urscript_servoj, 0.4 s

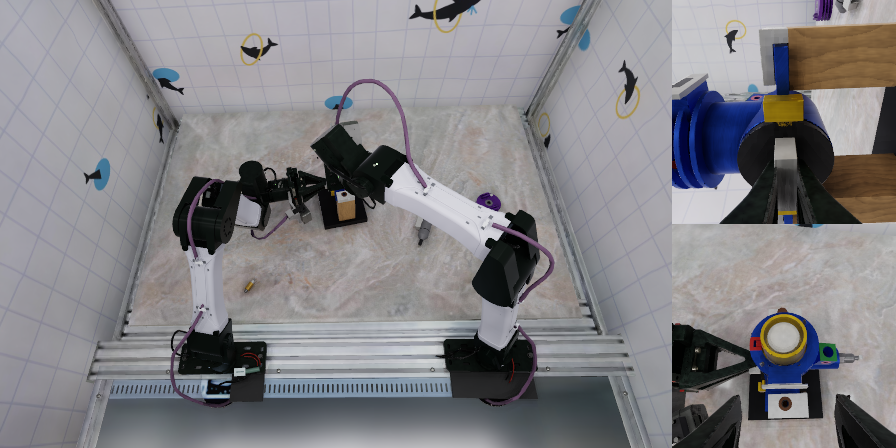R joints 51 106 103 -49 27 31, 364 12 248, 70 13 -70, 17 -99 -2, 49. L joints -11 128 57 70 70 92, 416 70 115, 16 -99 -1, 3 1 -100, 10. Camera -174 2 945, 49 4 -87, 0 -100 -4
servoj([0.8944, 1.8478, 1.8048, -0.8639, 0.4661, 0.5494]) # right
rq_move(120) # right
servoj([-0.1912, 2.2412, 0.9993, 1.2261, 1.2286, 1.6104]) # left
rq_move(229) # left

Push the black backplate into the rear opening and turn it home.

rq_move(124) # right
servoj([-0.1938, 2.2438, 0.9989, 1.2295, 1.2251, 1.6130]) # left
rq_move(187) # left
